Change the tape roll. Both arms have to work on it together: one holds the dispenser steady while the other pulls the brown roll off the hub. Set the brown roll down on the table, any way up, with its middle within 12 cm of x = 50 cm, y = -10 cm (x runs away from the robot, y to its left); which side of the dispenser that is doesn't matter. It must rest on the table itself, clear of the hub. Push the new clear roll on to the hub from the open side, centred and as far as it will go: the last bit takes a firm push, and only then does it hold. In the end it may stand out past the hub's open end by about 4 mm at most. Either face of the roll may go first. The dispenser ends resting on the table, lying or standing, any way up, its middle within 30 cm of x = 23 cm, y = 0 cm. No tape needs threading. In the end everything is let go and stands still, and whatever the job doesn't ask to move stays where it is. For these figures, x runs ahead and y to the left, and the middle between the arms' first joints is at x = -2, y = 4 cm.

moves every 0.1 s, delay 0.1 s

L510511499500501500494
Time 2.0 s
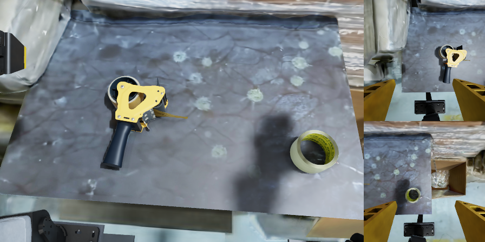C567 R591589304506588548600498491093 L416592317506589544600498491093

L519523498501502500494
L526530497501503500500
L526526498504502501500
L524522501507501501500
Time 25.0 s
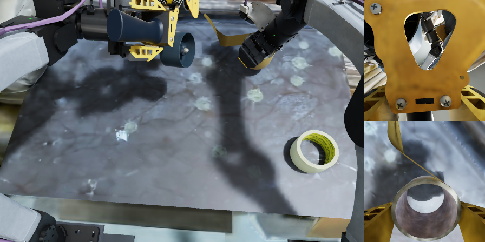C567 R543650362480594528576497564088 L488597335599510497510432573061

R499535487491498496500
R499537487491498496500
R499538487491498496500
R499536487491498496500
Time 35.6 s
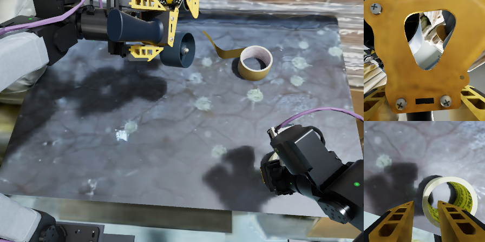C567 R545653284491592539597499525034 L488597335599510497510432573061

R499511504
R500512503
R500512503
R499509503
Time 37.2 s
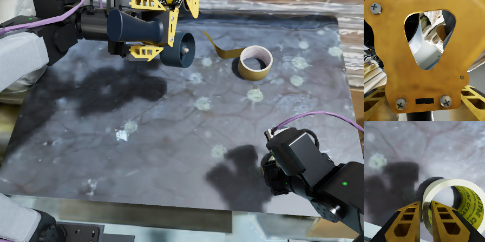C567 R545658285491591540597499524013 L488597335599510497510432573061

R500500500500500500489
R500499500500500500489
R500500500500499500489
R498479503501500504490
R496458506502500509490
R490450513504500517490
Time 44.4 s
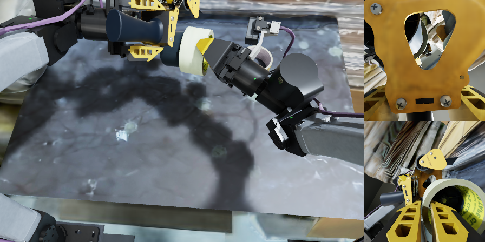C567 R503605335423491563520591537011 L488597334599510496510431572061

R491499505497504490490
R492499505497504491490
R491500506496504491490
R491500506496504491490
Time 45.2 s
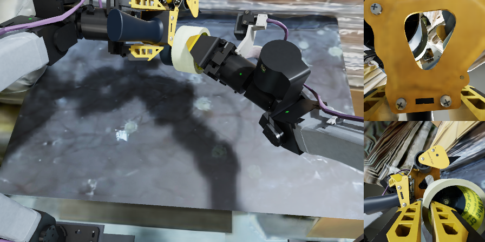C567 R499605336428504569536588532011 L488597335599511497509431572061

R491503506498501496490
R490504506498500496490
R490504507498500497490
R491504506498499498490
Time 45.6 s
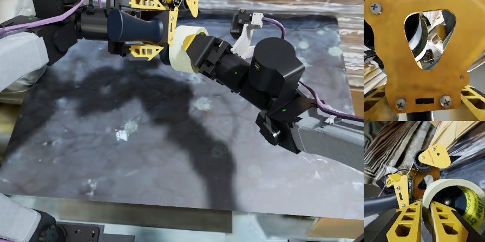C567 R497605337429507570539587531011 L488597335599511498509432572061

R492504506
R493504506 L501499498
R493504506
R493504505
R493504505
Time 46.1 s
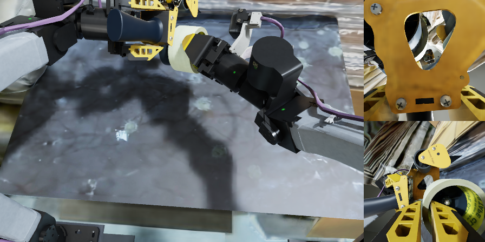C567 R497605337430507571539587530011 L488597335599511498509432572061

R494503505
R496503503
R499502502
hold
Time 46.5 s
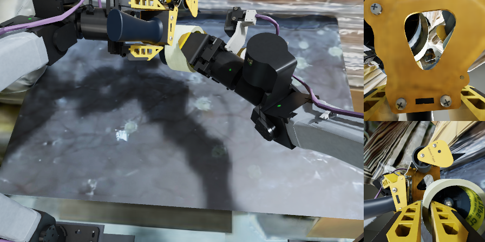C567 R495606338429509570540587530011 L488597335599511498509431572061

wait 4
R501501501500501499522
R500501500500501499522
R501502500500501499518
R502508500
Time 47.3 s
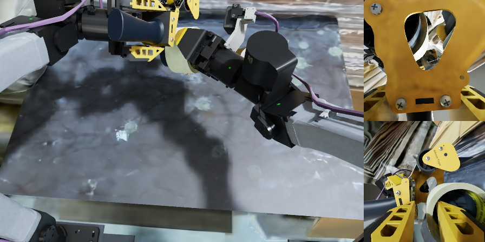C567 R495604338428507569539587531032 L488597335599511497510433574061

R502508500
R502508499
R503511500
R505513501
R516510496
R524507491
R528507489497500498500
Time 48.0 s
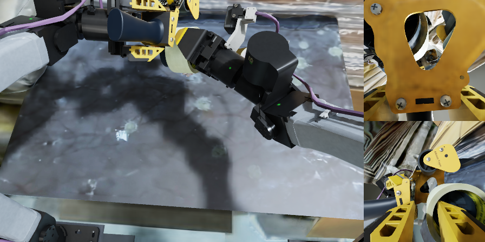C567 R496604338428506569539586532033 L488597335599511497510433574061

R523508490503497494540
R515511491508494490540 L500499502
R509520492512492486524 L499499502
R507527493513492484500 L499499502
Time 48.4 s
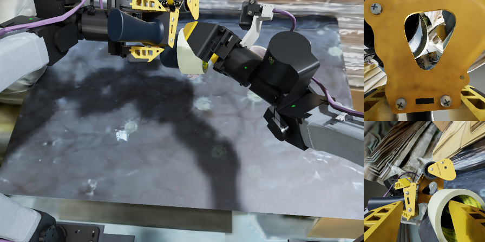C567 R501601338428501569539584539072 L488598334599511497510433574061

R506530494514491483500 L500499501
R504535495513491482500 L500499501
R503539495512490481500 L500499501
R502539494513490481500 L500499501
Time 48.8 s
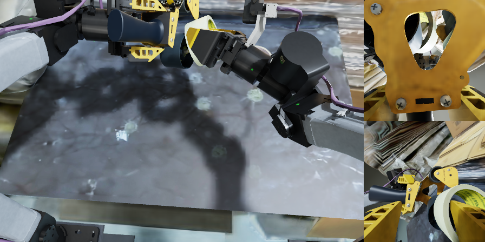C567 R503600337423494563545566560076 L488598335599511497510433573061

R502538493513490481500
R503537494513490481500
R503537494513490481500
R503537494513490482500
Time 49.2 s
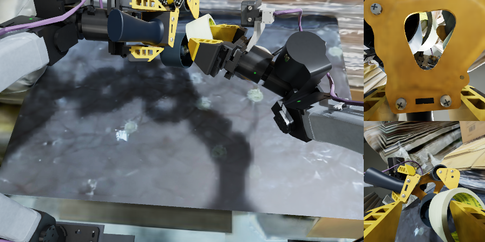C567 R503603337417493556548545576076 L488597335599511497510432573061

R502535495513490482500
R501533495513489482500
R500530498507492486500
R499527500501494490500
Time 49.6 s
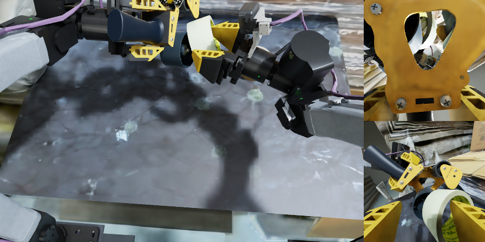C567 R504606336413494549546521586076 L488597335599510497510432572061

R499526500495496493500
R500526500493497495500
R500527499491497495500
R500527499490498496500
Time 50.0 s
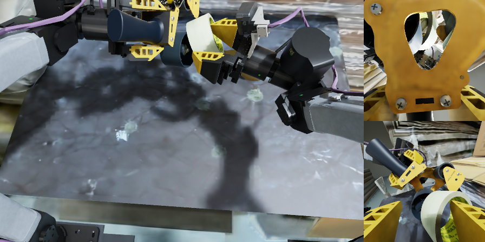C567 R504606337411494546545513588076 L488597335599510497510432572061

R500527499489498496500
R500527500489498496500
R500525499490498496500
R501522500490499496500
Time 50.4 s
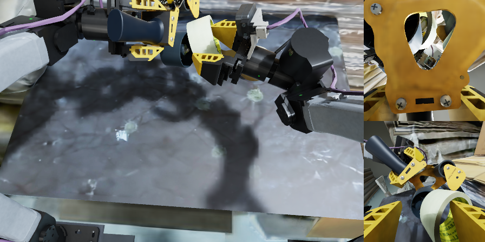C567 R504607336411495545544513589076 L488597335599510497510432572061

R501516500492500497500
R501512500494500498500
R501508500497501499500
R501505500
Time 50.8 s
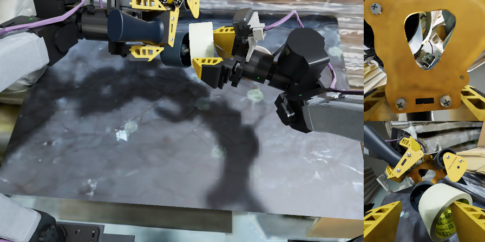C567 R504611336410500544543518588076 L488597335599510497510432573061

R501503500
R501503500
R501502500
R501502500
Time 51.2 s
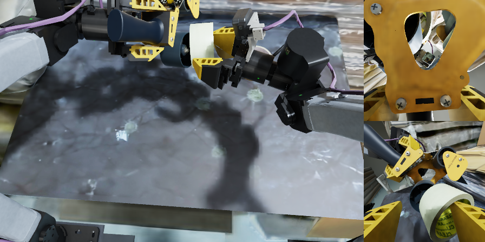C567 R504612336410501544543519588076 L488597335599510497510432573061

R501502499
hold
hold
R500498501
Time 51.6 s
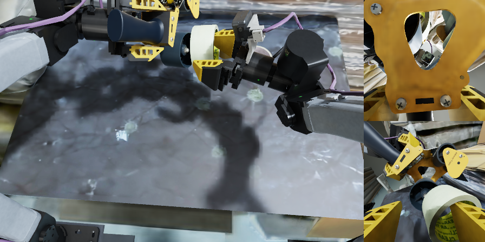C567 R504613336410501544543520588076 L488597335599510497510432573061

R500497501
R500497501
R500497501
R500497501
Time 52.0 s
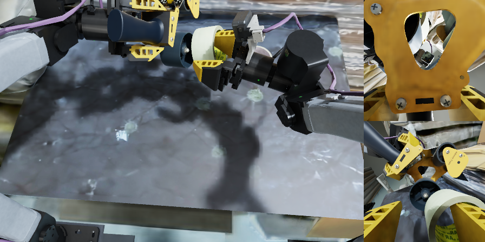C567 R504613336410502544544520588076 L488597335599510497510432573061

R500497501
R499496501501500500505
R499495502501500500505
R496496503
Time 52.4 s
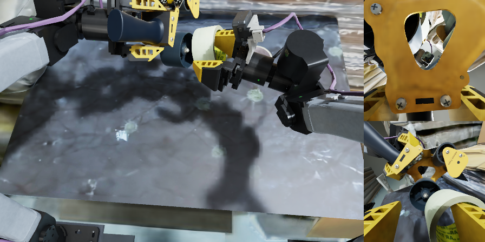C567 R504613336410502544544520588079 L488597335599510497510432573061

R493497504
R494497504
R492497505
R489496504
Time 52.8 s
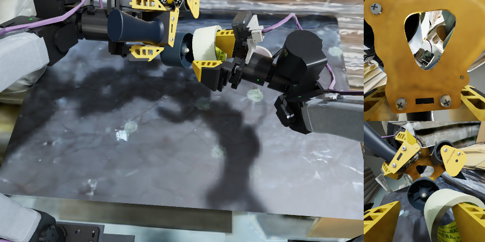C567 R504614337411502545545520587081 L488597335599510497510432573061

R490494504
R489494503
R488494503
R488494503
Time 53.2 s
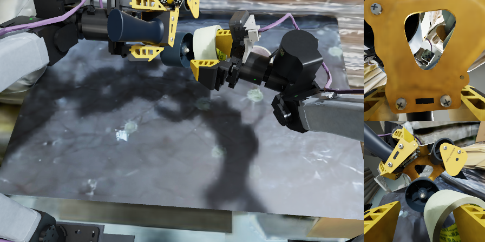C567 R503615338411502546546520587081 L488597335599510497510432573061

R487495503
R486494502
R487494501502498501500
R487494501502498501500
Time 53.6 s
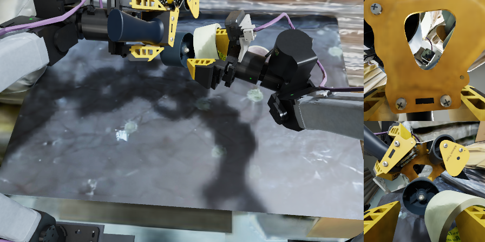C567 R502616339412503547546521586081 L488597335599510497509432573061

R486493502502497501500
R487492502502497501500
R486492502502497501500
R486493501502498501500
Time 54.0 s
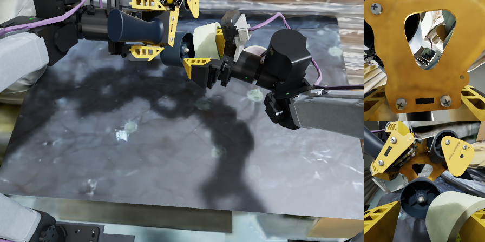C567 R500616340411503546546521586081 L488597335599510497509432573061

R487494501
R486494500502498501500
R485494501502497501500
R485494501502497501500
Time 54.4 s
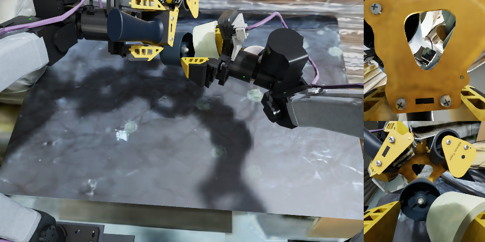C567 R499616341412503547546520586081 L488597335599511497509432573061

R483495501502497501500
R482496500 L502499497
R483495499 L502499497
R481496499 L503499496
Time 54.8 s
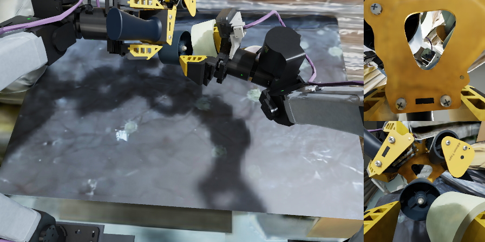C567 R498617342412502547546520587081 L487598336599511499508432573061

R479496499 L504498495499503499490
R479496499 L504498494499503499490
R478497498 L505498493499504499490
R476498498 L506498492499505499490
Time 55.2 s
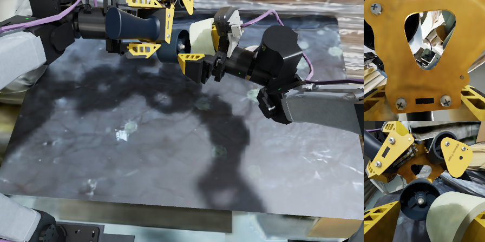C567 R497617343412502547546520586081 L486598337599512501507431572061

R477498497500497500500 L506498491499505499490
R478497495500497500500 L507497490498506498490
R479497493500496500500 L508496489498506498490
R480497493500496500500 L509496488498506498490
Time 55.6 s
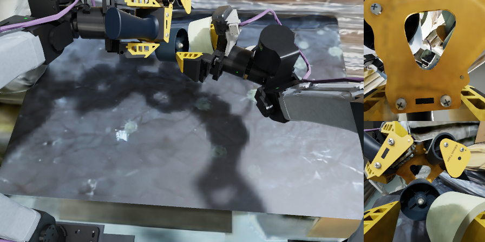C567 R496617345412501548547519586081 L486598338599512503507431572061

R480497493500496500500 L509496488498507498490
R480497493500496500500 L509496488498507498490
R480497493500496500500 L509496488498507498490
R480498493500496500500 L509496488498507498490
R480497493500496500500 L509496488498507498490
R487496490500496500500 L509496488497507498490
R493494488500496500500 L509496488497507498490
R493494488500496500500 L509496488497507498490
R498493486500496500500 L509496488497507498490
R501492485500496500500 L509496488498506498490
R504490485500496500500 L508496489498506498490
R504489487500496500500 L506496491498506498490
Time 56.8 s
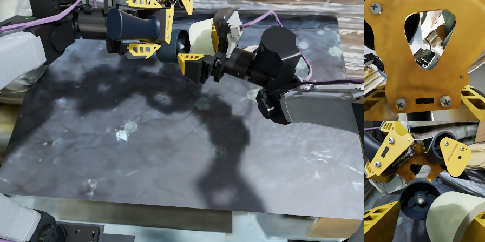C567 R497617343412502548547520586081 L487599337599513502507431572061

R504487488501496500500 L503496493498505498490
R504487489501497500500 L501496495499503498490
R506487490 L501497497
R506488491 L500498499
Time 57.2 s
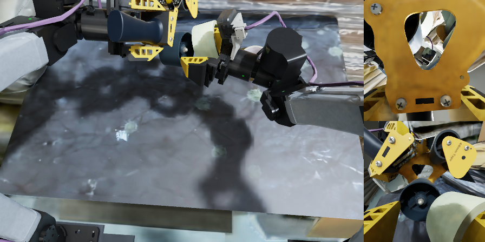C567 R498617341411502545545520587081 L488598335599511498509432573061

R505489492
R503490493 L498500503
R501490494 L498501504
R501490494 L498501504
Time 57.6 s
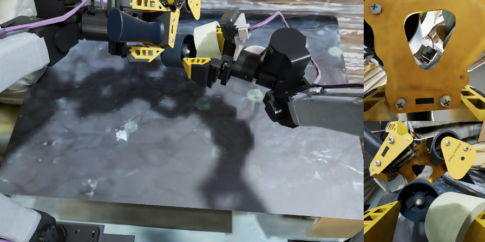C567 R499616340411502545544520587081 L488597334599510495510433573061

R501490495 L498501504
R501491495 L498501504
R500493496 L498502505501497501490
R500495498 L497503506501497502490
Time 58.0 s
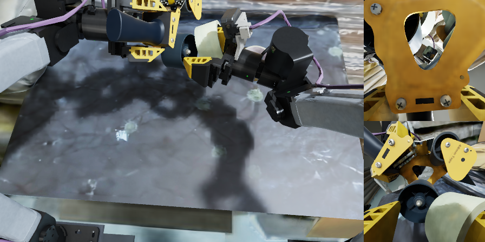C567 R500615340411502545544520587081 L489596333599509494511432573061

R500498499 L497503506501497502490
L497503506500497502490
L497503506500497502490
L498502505500497502490
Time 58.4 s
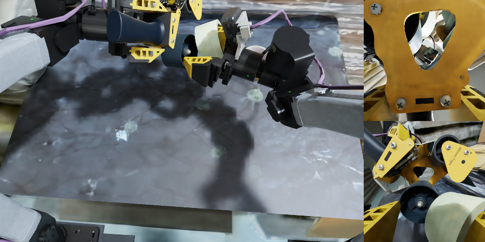C567 R500614339411502545544520587081 L489597333599509494511432572061

L499501505
L500500504
L500499503
L500499502
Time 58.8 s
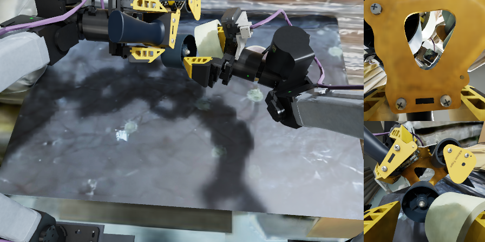C567 R500614339411502545544520588081 L489597334599511496511432573061

hold
hold
hold
hold
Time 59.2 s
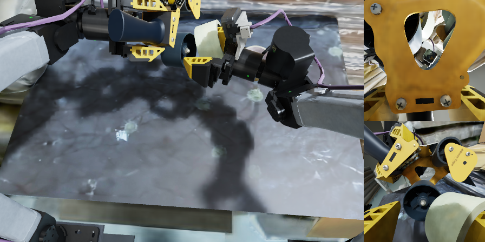C567 R500614339410502544544520588081 L489597334599511496510432572061

hold
R499499498
R498500497
R498500497
R498499497
R499498498
R499498499
R499498499
R499498499
R499498499
R499497500
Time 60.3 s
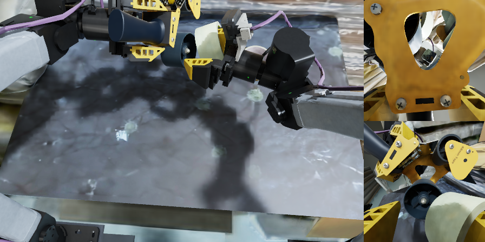C567 R500615339410502544544520588081 L489597334599511496510432572061

R499497500
hold
hold
hold
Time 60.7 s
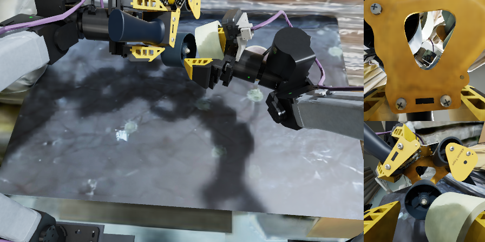C567 R500614338410502544544519588081 L489597334599511496510432572061

hold
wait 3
R503499500500500500460
R505499499500500500460
R506499498500500500460
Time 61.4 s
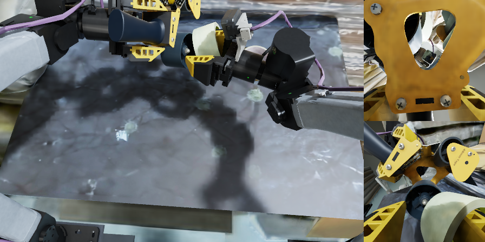C567 R500614338410501544544519588052 L489597334599511496510432572061

R507500497499500500460
R508501497499500500468
R509501497499500500485
R508502499499500500485
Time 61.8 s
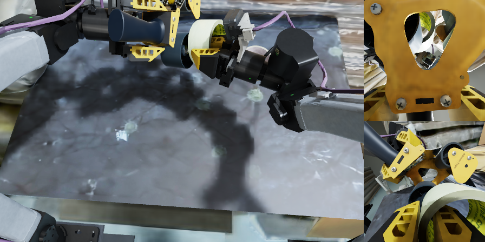C567 R501613337410501545544519588016 L489597334599511496510432572061

R507502500499500500485
R505502501
R505503500
R505503500
R505503500
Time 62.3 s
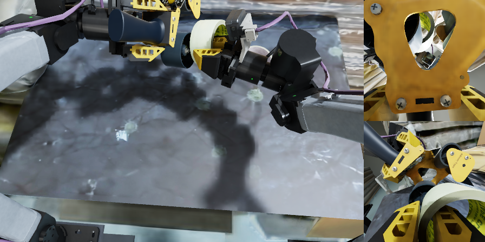C567 R502613337411501545545519588016 L489597334599511496510432572061

R503502500
hold
hold
hold
